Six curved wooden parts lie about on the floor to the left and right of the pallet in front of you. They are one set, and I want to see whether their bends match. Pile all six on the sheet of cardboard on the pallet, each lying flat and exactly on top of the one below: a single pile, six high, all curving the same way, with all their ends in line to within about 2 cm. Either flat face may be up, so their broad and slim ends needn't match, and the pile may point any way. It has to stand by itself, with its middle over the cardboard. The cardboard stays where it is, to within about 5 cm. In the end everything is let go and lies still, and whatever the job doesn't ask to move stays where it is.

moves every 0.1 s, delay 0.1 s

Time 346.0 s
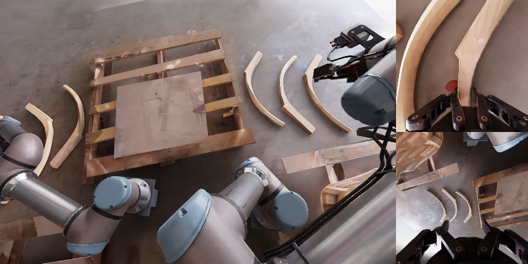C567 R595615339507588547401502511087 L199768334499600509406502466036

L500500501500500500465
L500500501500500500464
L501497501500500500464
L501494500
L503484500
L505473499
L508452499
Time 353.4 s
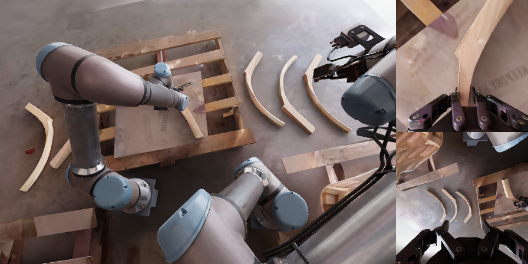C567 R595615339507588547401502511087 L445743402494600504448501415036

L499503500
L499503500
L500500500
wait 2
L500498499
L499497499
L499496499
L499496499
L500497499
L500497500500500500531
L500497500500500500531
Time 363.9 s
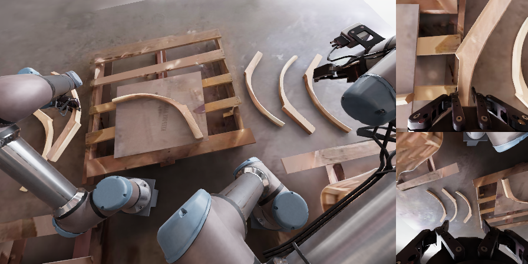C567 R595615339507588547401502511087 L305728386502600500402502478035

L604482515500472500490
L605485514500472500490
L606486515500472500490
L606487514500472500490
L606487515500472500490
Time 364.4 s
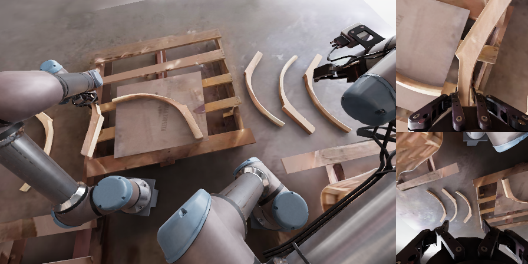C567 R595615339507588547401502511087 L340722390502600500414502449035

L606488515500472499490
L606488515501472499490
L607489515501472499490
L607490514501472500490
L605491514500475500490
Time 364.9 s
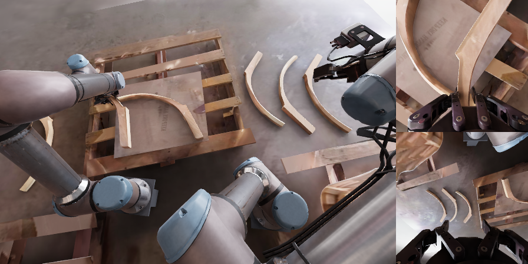C567 R595615339507588547401502511087 L372719394503600501432502426035

L604492514500479500490
L595493513500485500490
L588495512500489500490
L574496510501494500490
L563497508501496500490
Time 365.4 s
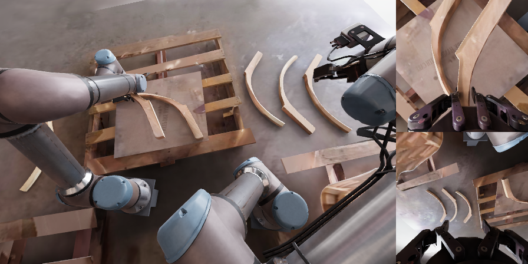C567 R595615339507588547401502511087 L401718397502600501447502416036

L547497506
L534498504
L521498502
L512498501
L507498501
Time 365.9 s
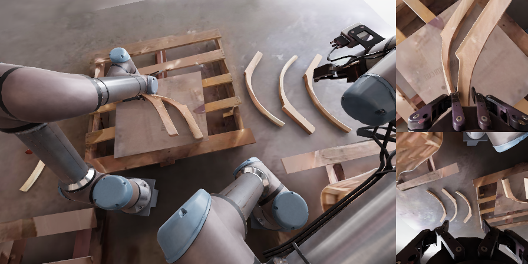C567 R595615339507588547401502511087 L412718399502600501448503415036

L503498500
L501498500
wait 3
L505499500
L511500501
L527503503
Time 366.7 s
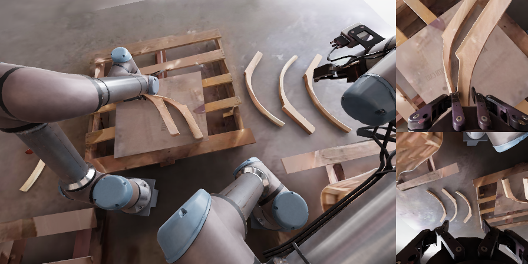C567 R595615339507588547401502511087 L414717399502600502448503415036

L542505505
L555509507
L565512509
L569516510
L570521510
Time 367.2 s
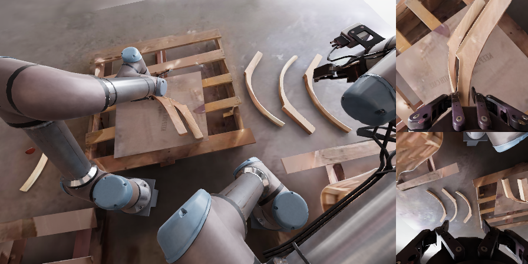C567 R595615339507588547401502511087 L429719400502600502448503415036

L560526508
L550531507
L534531505
L522530503
L512526502
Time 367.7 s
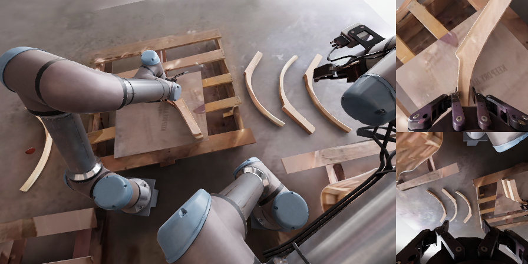C567 R595615339507588547401502511087 L443726402502600502448503415036

L506522501
L503515501
L501510500
L501507499
L500505499
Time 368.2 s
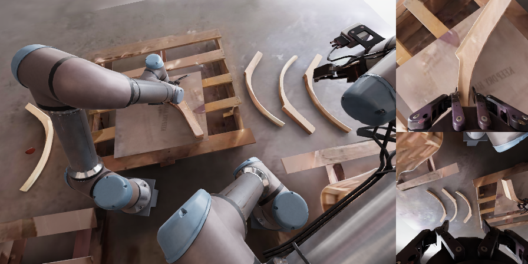C567 R595615339507588547401502511087 L445732402502600502448503415036

L500504499
L500503499
L500502499
L500502499
L500503499
L500504499499500500490
L500504499
L500504500
L500504500
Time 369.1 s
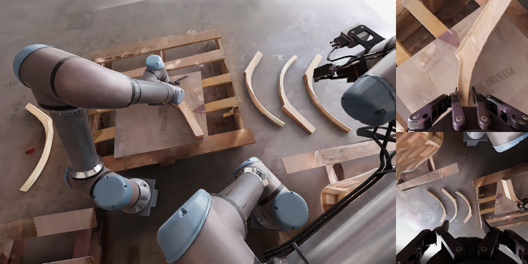C567 R595615339507588547401502511087 L445733402502600502448503415036

L500503500
L500504500
L500504500
L500504501
L500504501
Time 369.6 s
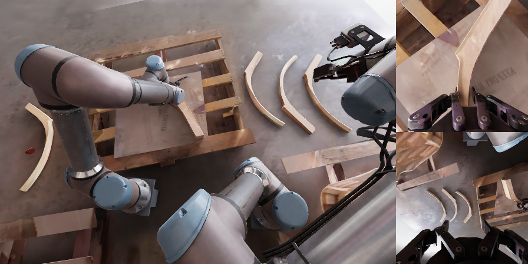C567 R595615339507588547401502511087 L446733402502600501448502415036

L500504500
L500503500
L500500500
hold
L500499500
L499498499
L499497499
L499497499
L499498499
L499498499500500500531
L499499500500500500531
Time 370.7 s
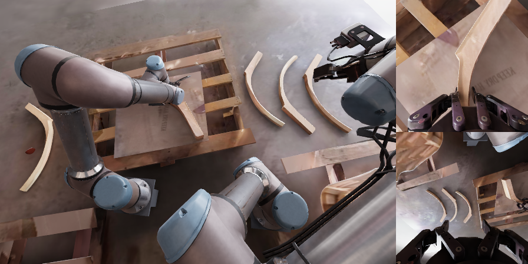C567 R595615339507588547401502511087 L445733401502600501448502415036

L500499500500500500531
L500499500500500500531
L500499500500500500528
L500500500500500500512
hold
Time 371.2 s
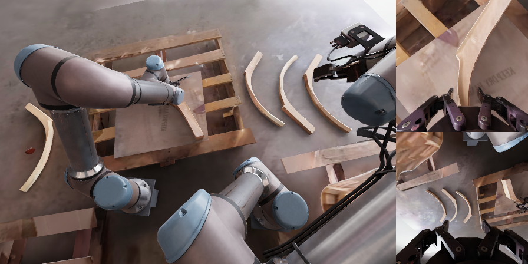C567 R595615339507588547401502511087 L445733401502600501448502415066

hold
L500493500
L500487500
L498467500
L498450500
L479435497500498500500
L460426493500496500500
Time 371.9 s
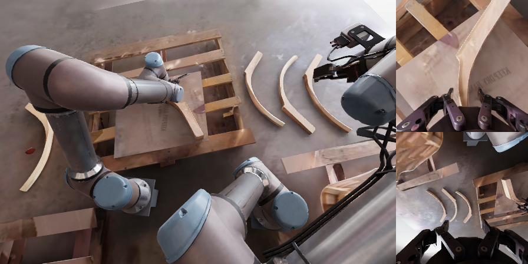C567 R595615339507588547401502511087 L445725401502600501448502414067

L434439488500491500500
L414454484500486500500
L401476481500478500500
L395493478500472500500
L394505478499465500500
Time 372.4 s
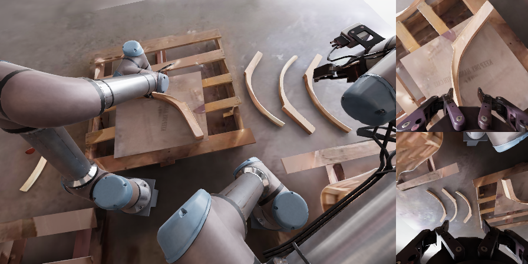C567 R595615339507588547401502511087 L426710399502600502458502409067

L395512478499461500500
L396515479499458500500
L397517479499456500500
L398519479499456501500
L398520478499455501500
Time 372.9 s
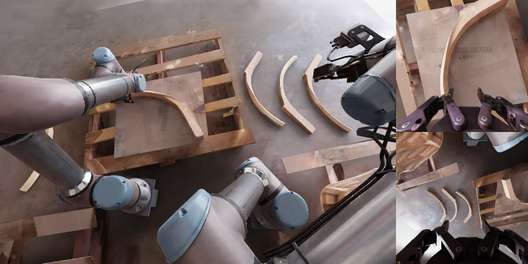C567 R595615339507588547401502511087 L391713393501600502502502400067

L398520478499455500500
L398520478499455500500
L398519480499455500500
L398519480499455500500
L398519480499455500500
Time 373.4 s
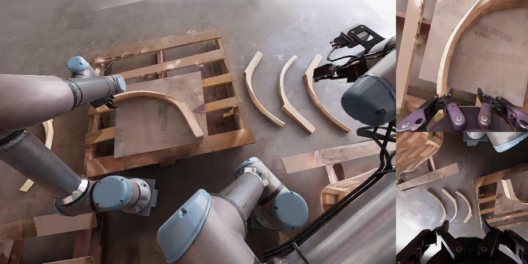C567 R595615339507588547401502511087 L361719388500600501547501412067

L398519480499455500500
L398519479500455500500
L398519479500455500500
L398520479499455499500
L398520479499455499500
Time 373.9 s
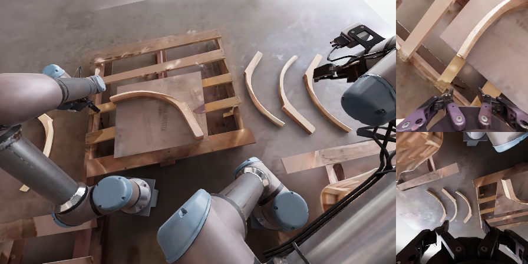C567 R595615339507588547401502511087 L330724383500600501582501442067

L398520479499455499500
L398520479499455499500
L398520479500455499500
L398520478500455499500
L397520478500456499500
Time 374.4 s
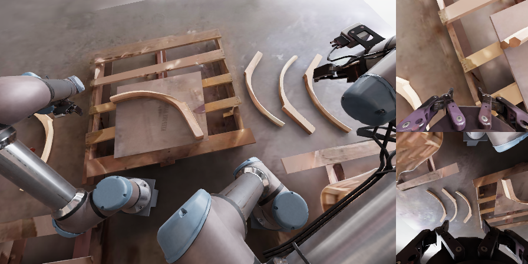C567 R595615339507588547401502511087 L299730378500600500599500486067

L396521478500457499500
L394523477500460499500
L392525477500464499500
L392528477500471499500
L393530477500477499500
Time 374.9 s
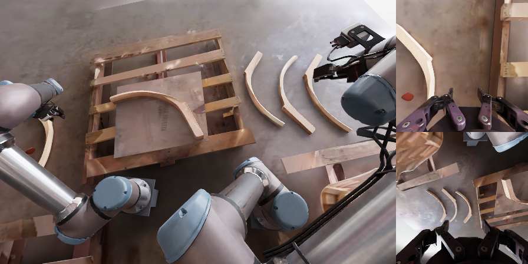C567 R595615339507588547401502511087 L268736373501600501596499527067

L401531478500484499500
L409531480499490499500
L424529483499494500500
L437527485
L453522488
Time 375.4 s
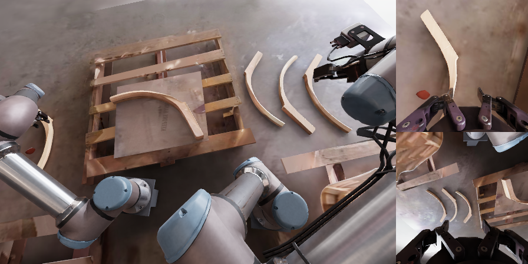C567 R595615339507588547401502511087 L240744369501600500592499540067

L466517491
L478512493
L487508495
L493506497
L497504498
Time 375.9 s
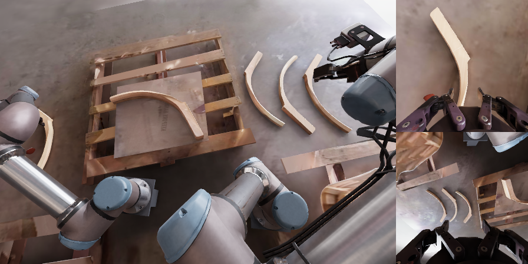C567 R595615339507588547401502511087 L232748367501600500591499540067

L498504498
L499503498
L499503498
L500503498
L500503498
L500503498
L500503498
L500503498
L500509498
L500516498
L500529499500501499500
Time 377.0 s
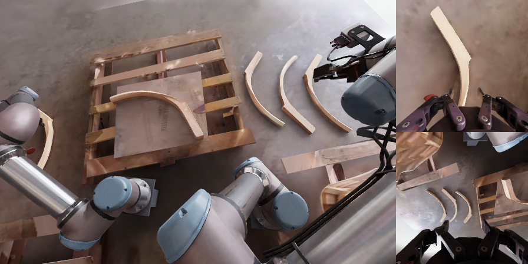C567 R595615339507588547401502511087 L231749367501600500591499540067

L500540499
L500543500
L500543501
L500539501
L500536501
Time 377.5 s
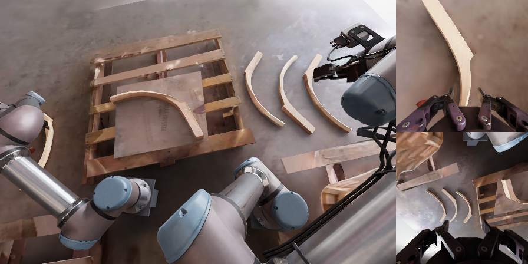C567 R595615339507588547401502511087 L232761367502600500592498540067

L500530501
L500524501
L500516501501501500460
L500509501501501500460
L500505501501501500460
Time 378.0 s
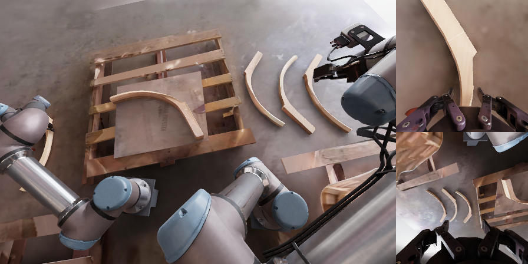C567 R595615339507588547401502511087 L232769367502600500592498539067

L499502501
L499500501500500500460
L500500501500500500461
L500500501500500500466
L500500501500500500466
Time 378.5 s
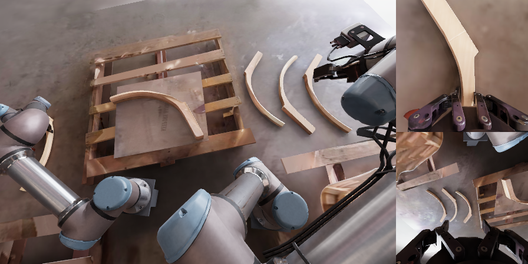C567 R595615339507588547401502511087 L232769367502600500592498539035

L500497501500500500466
L500494501
L500483501
L500473501
L501451502
L501432503
L510413506
L519400509
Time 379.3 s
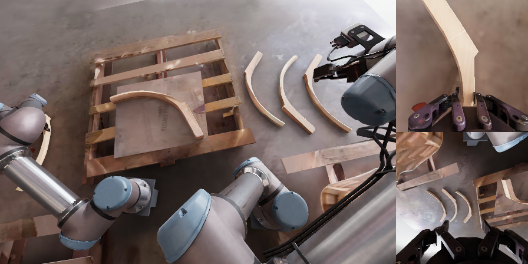C567 R595615339507588547401502511087 L232758366502600500592498539035

L539400517500498501490
L556404523500496500490
L575421530500493500490
L589436535500491500490
L599453538500488500490
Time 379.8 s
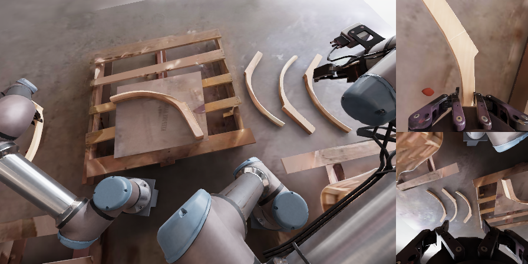C567 R595615339507588547401502511087 L247732372503600500590498543035

L605465540501486500490
L608473541501485500490
L610478541501484500490
L611480542501483500490
L611482542501483500490
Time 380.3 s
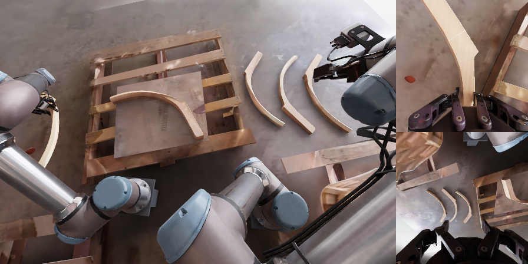C567 R595615339507588547401502511087 L279723383503600500583498556035

L611482542501483500490
L611483542501483499490
L611483542501483499490
L611483542501483499490
L611483542501483499490
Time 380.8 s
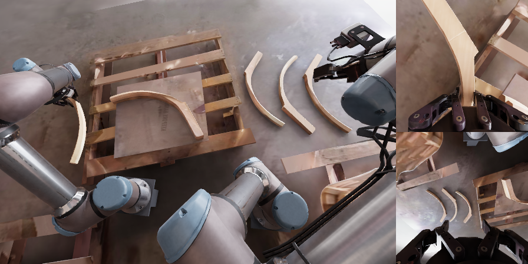C567 R595615339507588547401502511087 L313719394503600501572497570035

L611483542501483499490
L612483542501483500490
L612483542501483500490
L612483542501483500490
L612483541501483499490
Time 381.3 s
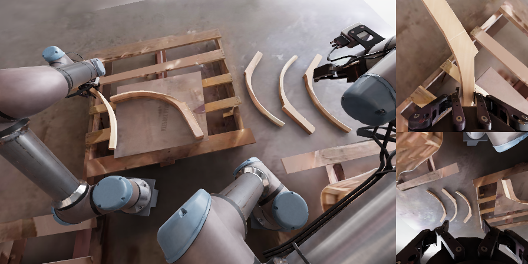C567 R595615339507588547401502511087 L346715406504600502558496581035

L612484541501483499490
L612485541501483499490
L613487542501484499490
L613488542501485499490
L611490541501488500490
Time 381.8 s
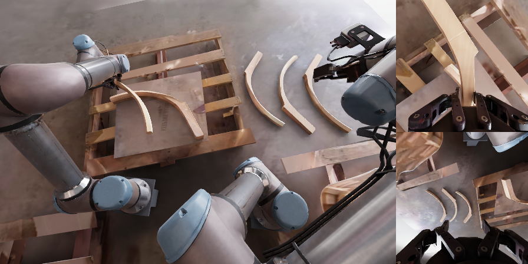C567 R595615339507588547401502511087 L380712417504600503543496590035

L609491541501490500490
L600494537500493500490
L592496534500495500490
L578497529
L566498524
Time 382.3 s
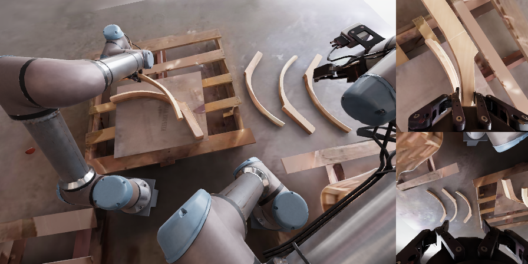C567 R595615339507588547401502511087 L410710427504600504535495594035

L550498518
L537498514
L524498509
L515498506
L508498503
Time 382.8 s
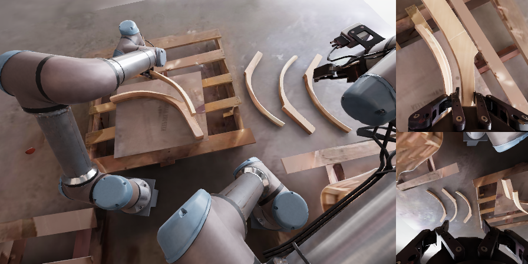C567 R595615339507588547401502511087 L422710431504600504534495594035

L505498502
L503498502
L502499501
L502499501
L502499501
L504499495
L505500490
L510502474
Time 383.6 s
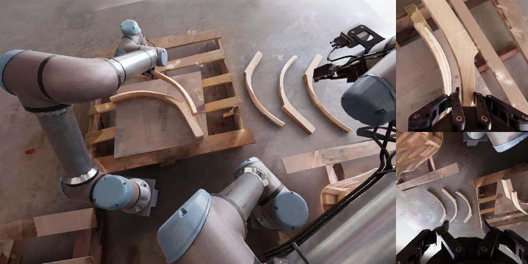C567 R595615339507588547401502511087 L423710431504600503534495594035

L513503460
L517508448
L518514441
L516521447
L514527455
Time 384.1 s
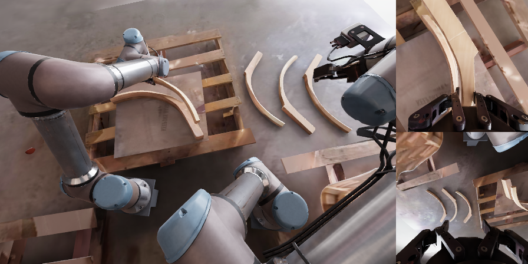C567 R595615339507588547401502511087 L426713419504600504534495594035

L510528469
L506527481
L504522490
L502520495
L501514497
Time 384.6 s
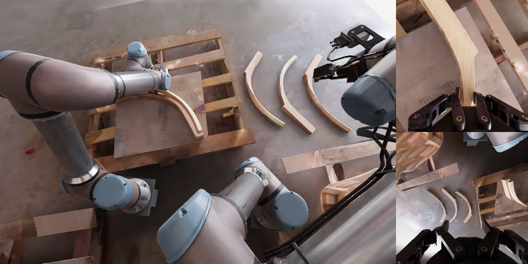C567 R595615339507588547401502511087 L429721410504600504534495594035

L501509499
L501505499
L501502500
hold
hold
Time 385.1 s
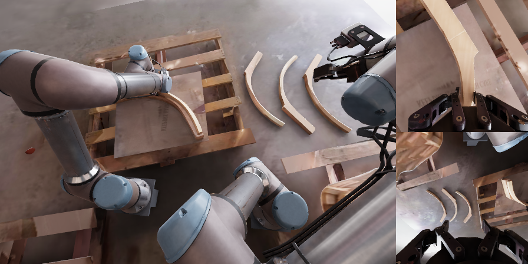C567 R595615339507588547401502511087 L429723410504600504534495594035

L500501499
L500501499
L500502499
L500502499
L501503499
L501502499
L501503499
L501503500
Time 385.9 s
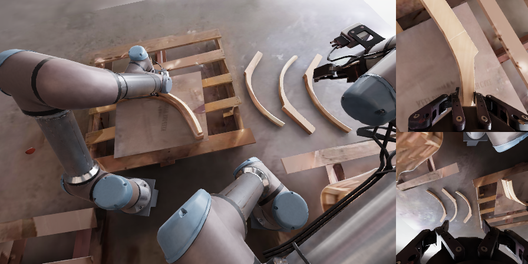C567 R595615339507588547401502511087 L429724410504600504534495594035

L500503500
L500503500
L500503500
L500502500
L500503500
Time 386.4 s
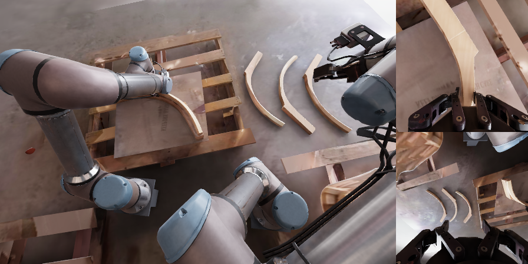C567 R595615339507588547401502511087 L429725410504600504534495594035

L500503499
L500503499
L500503499
L500500500
hold
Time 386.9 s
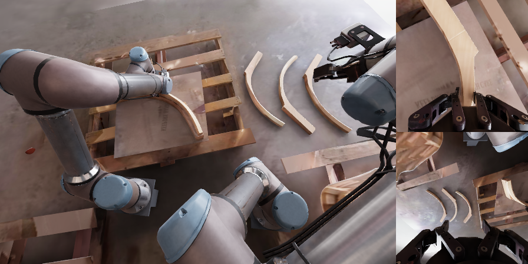C567 R595615339507588547401502511087 L429725410504600504534495594035

L500499500
L500498499
L500497500
L500497500
L500497500500500500532
L500497500500500500532
L500497500500500500532
L500497500500500500532
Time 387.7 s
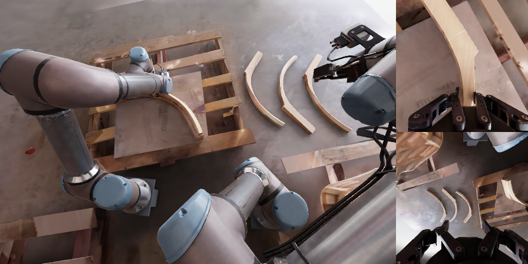C567 R595615339507588547401502511087 L429725410504600504534495594037

L500497501501500500530
L500497501501500500512
L500498501
L500498500
hold
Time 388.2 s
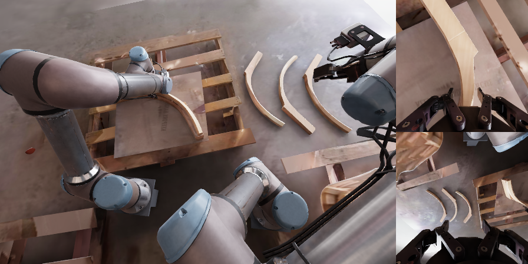C567 R595615339507588547401502511087 L429725410504600504534495594067

hold
hold
hold
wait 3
R501505503500500500479 L500493501
R503511506500500500479 L500487501
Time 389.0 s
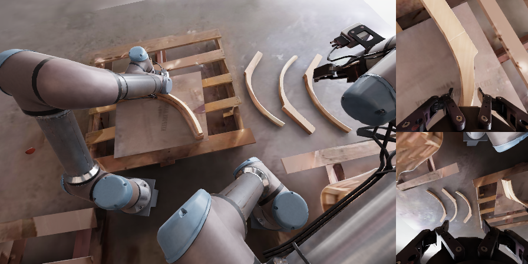C567 R595615339507588547401502511087 L429724410504600505534494594067

R507527515499500500479 L500468500
R510541523 L499450501
R514561534497499501491 L489429496
R518576543495498501500 L478413491500498500500
R520588549492497501500 L456414481500495500500
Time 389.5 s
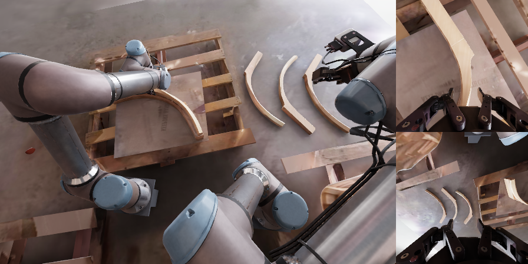C567 R598626346506589545401502510066 L428711409504600505534494594067

R521596553490497501500 L437418473500491500500
R522600555489496501500 L420434465500486500500
R522602555488496501500 L408447459500482500500
R522602555487496501500 L401462455499478500500
R522603555487496501500 L396472452499476500500
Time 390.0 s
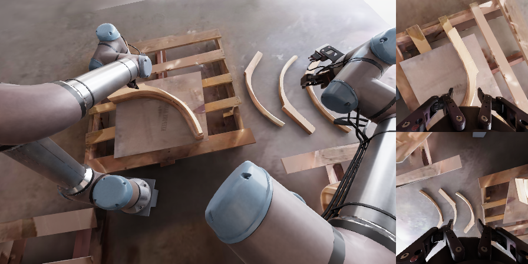C567 R605652360504593537400501507065 L409691402503600505524494597067

R522603555487496501500 L394477451499474500500
R523602556487496501500 L393481451500473500500
R523602556487495501500 L393482451500473500500
R523602557487495501500 L393483450500472500500
R523602557487495501500 L393483450500472500500
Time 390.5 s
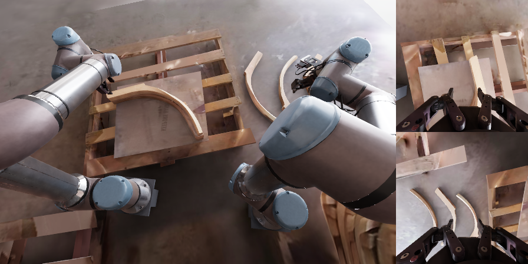C567 R613685378501597522400500502065 L374683388502600506495494600067

R523602557487496500500 L393483450500472500500
R523602557487496500500 L393482451500473500500
R524602557487496500500 L393482451500473500500
R525600560488496500500 L392482451500473500500
R526598562488496500500 L392483451500473500500
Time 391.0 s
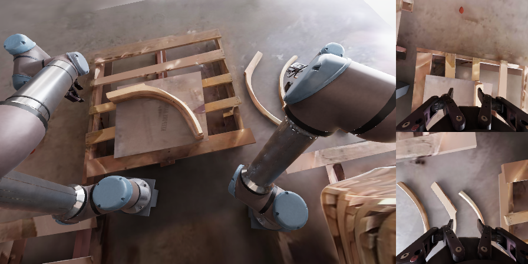C567 R621715395499600509400499497065 L342677374500600506467494594067

R527592565490497500500 L392483451499473500500
R528587567492497500500 L392483451499473499500
R527574566495498500500 L394484451499475499500
R526562564497499500500 L395484452500477499500
R523548557 L404486456500482500500
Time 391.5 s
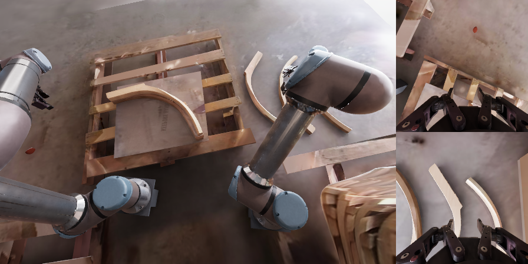C567 R629739413499600501400499494065 L312672362498600506445495583067

R521537550 L411487459500486500500
R516526539 L425490465500490500500
R512518529 L436491470500494500500
R507511519 L452494477500496500500
R504507511 L464496483
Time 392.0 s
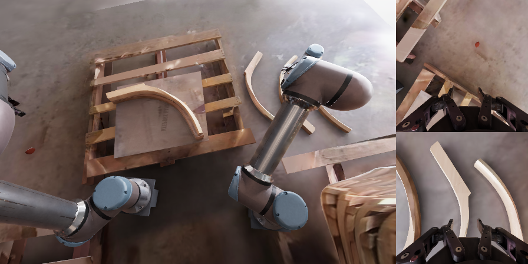C567 R636749427499600500400499494065 L287668352497600506434494574067

R502504506 L477498489
R501502502 L486500494
R500502501 L492501497
L496501498
L498502499
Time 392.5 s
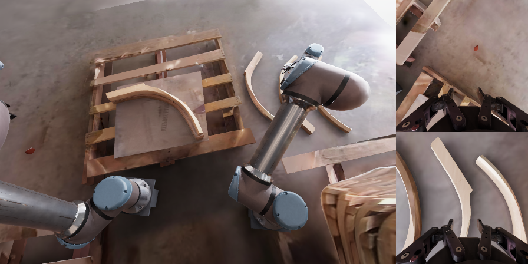C567 R637750429499600500400499494065 L280667349497600506432494573067

hold
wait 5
R499505500
R498511500
R496523501
R496534501500499499500
